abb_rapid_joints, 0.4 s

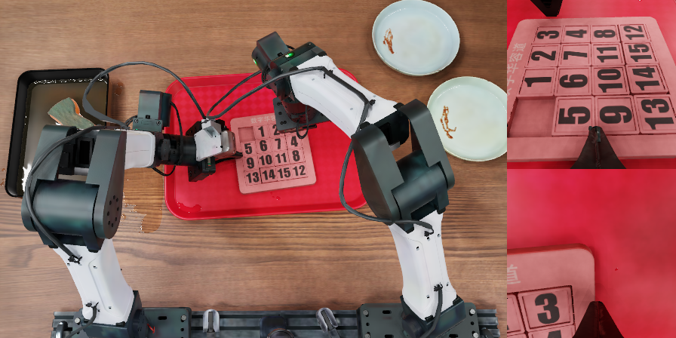R joints 30 130 98 -60 12 23, 384 -75 34, 7 -21 -98, 9 -97 22, 0. L joints -7 117 49 -3 57 67, 321 67 27, 8 -86 -51, -100 -9 0, 0. Camera 14 28 918, 30 0 -95, -2 -100 -1
T_ROB_R: MoveAbsJ [29.8,130.3,97.5,-59.9,12.4,23.1], vmax, fine, tool0;
T_ROB_R: g_MoveTo 0.0;
T_ROB_L: MoveAbsJ [-7.2,116.8,49.2,-2.6,56.8,67.1], vmax, fine, tool0;
T_ROB_L: g_MoveTo 0.0;

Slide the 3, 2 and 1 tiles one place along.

T_ROB_R: MoveAbsJ [30.7,130.1,97.2,-59.8,13.2,24.2], vmax, fine, tool0;
T_ROB_L: MoveAbsJ [-7.0,117.7,48.6,-3.2,53.3,66.8], vmax, fine, tool0;
